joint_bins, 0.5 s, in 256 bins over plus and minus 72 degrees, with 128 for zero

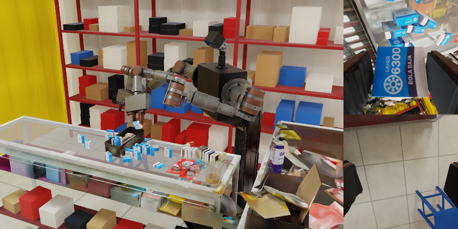R joints -62 44 97 -118 56 126 -8, 460 -446 14, 25 2 -97, 62 -77 14, 72. L joints -19 104 15 -47 -98 112 78, 502 122 152, 14 48 -86, -60 73 31, 42. Camera 896 1742 801, -32 -88 -34, -94 34 0

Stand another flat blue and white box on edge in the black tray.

128 128 128 128 128 128 128 255 131 130 140 123 140 114 112 134
